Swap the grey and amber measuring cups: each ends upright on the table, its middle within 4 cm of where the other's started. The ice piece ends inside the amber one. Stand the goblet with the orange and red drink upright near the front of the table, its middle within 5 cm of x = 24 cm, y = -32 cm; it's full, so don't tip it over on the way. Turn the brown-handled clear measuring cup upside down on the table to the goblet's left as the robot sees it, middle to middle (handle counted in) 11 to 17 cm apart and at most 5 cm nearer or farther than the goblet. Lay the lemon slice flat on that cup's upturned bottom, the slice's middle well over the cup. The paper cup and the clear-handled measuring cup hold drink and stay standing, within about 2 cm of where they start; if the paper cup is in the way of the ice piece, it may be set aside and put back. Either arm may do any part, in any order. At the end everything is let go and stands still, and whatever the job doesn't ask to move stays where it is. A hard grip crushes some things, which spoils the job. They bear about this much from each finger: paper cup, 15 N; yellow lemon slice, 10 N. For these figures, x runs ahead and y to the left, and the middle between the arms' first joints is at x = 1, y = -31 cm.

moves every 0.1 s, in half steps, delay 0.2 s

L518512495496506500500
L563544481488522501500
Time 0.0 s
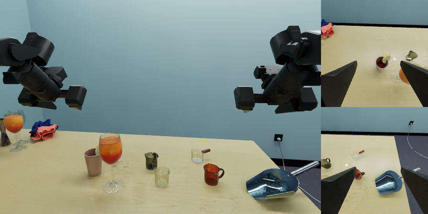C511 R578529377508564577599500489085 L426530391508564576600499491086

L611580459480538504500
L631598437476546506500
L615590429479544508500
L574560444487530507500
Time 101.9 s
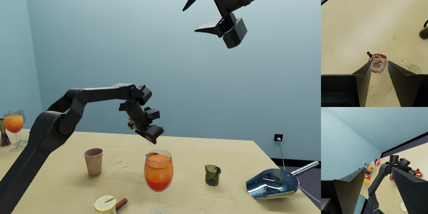C511 R521469363440520577559577526050 L495572419540587529559500420028

hold
hold
L500512502
L502538504
L500562504
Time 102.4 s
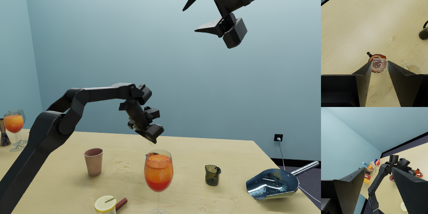C511 R521469363440520577559577526050 L495572419540587529560499420028

L498554502
L500524498
hold
hold
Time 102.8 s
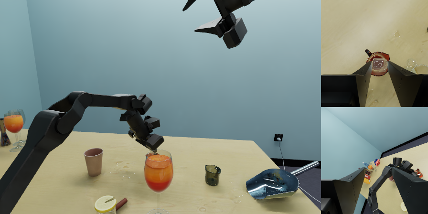C511 R521469363440520577559577526050 L495582420540587529560499420028

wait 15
L502506502
L502506502
L502508500
L502508500
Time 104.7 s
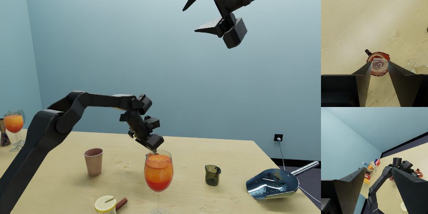C511 R521469363440520577559577526050 L495582420540587529560500420028

L500508502
L500510502
L500510502
L500508500
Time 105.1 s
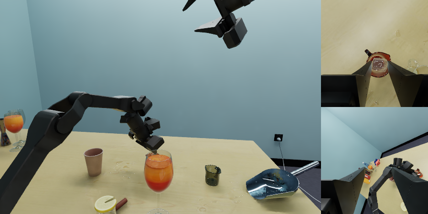C511 R521469363440520577559577526050 L495583420540587529560500420028

L500510498
L500512502
L500508500
L500508500
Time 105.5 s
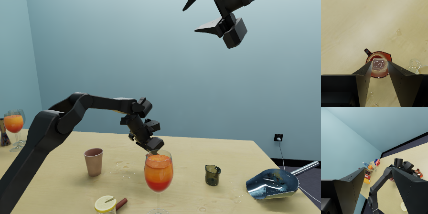C511 R521469363440520577559577526050 L495585420540587529560499420028

L500510500
L498506500
L500504500
hold
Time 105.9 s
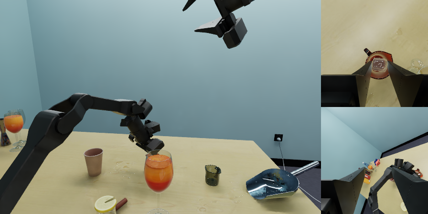C511 R521469363440520577559577526050 L495587420540587529560499420028

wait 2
L500502500500500500514
L500502500500500500511
L498500500500500500507
hold
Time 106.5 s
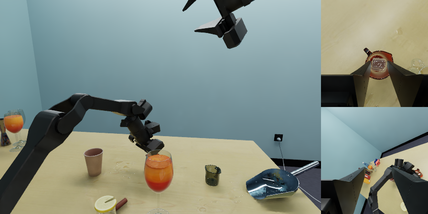C511 R521469363440520577559577526050 L495587420540587529560499420037

hold
hold
hold
L492482495
